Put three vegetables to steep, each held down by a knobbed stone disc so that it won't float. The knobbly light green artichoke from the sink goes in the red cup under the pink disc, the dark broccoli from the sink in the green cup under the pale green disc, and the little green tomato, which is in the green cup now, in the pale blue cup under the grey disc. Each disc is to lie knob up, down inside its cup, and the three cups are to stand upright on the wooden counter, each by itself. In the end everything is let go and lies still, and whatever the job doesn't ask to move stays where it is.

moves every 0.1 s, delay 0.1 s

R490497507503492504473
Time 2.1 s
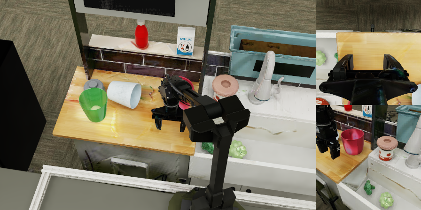C554 R507724391502599490401503515051

R480496510504484507473
R474494513506475510486
R471494513507468511500
R473495513507466511500
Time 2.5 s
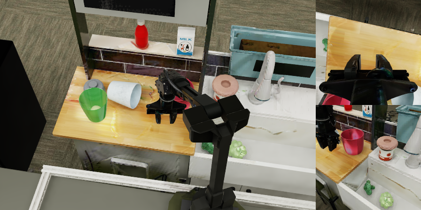C554 R500720397492600499402492482025

R475496513508466511500
R479498514509469510500
R482498517510469511500
R484501521511470512500
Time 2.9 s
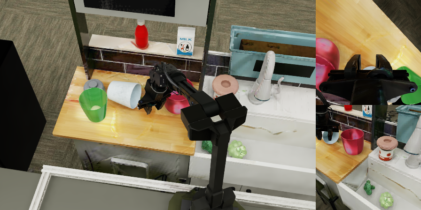C554 R491716404475597506426485435025

R485504523511472512500
R495508529512477513500
R502514533512480513500
R508518531510487510500
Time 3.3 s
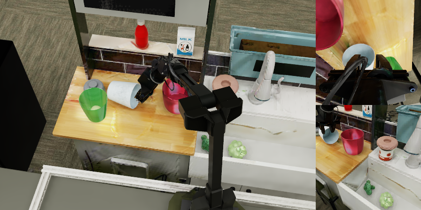C554 R488717416454588512460492409025

R509521529508492508500
R504519519505494506500
R500517512502496504500
R498513506500497502500
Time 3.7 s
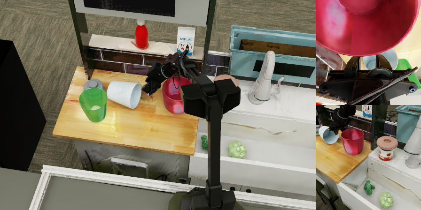C554 R490722425445582516471499404025

R496510503500497501500
R497507500
R497505499
R497505499
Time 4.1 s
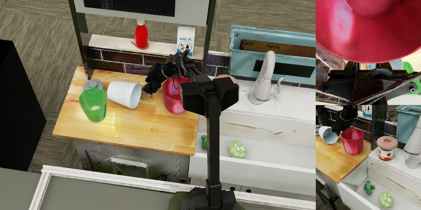C554 R490723426445582516473500404025

R497505499
R497504498
R497504498
R498504499
R499503499
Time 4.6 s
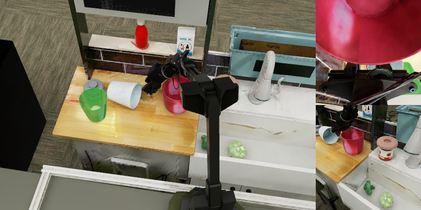C554 R490724426444582515473499404025

hold
hold
hold
R489505500
R479510501499499500500
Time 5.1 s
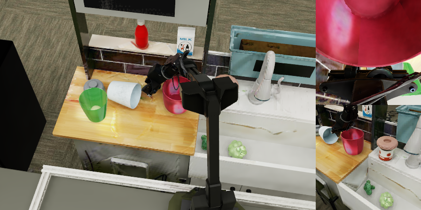C554 R490725427444582515472499404025

R481511503
R482510501
R489506501
R493504502
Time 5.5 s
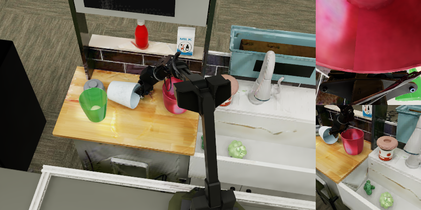C554 R484729428444582514474499404025

R496502501500501500475
R498501500499501500475
R498500499499501500490
R498500500500500500492
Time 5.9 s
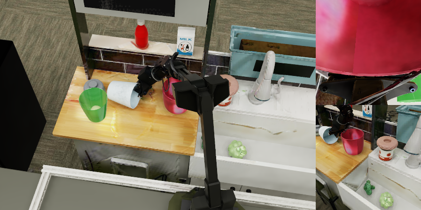C554 R483729428444582515473498404010

R499500499500500500492
R498500499500500500492
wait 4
R500489500502494496492
R500477500505488493492
R500478503507478485492
R501482506508472478492
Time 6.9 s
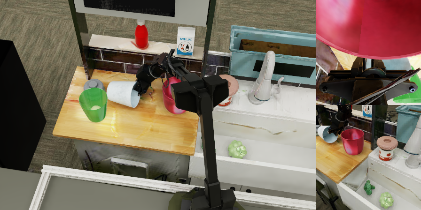C554 R483725428453587510489505401010

R499483506509473474492
R497484504508475472492
R496486503508477469492
R496488503508479467492
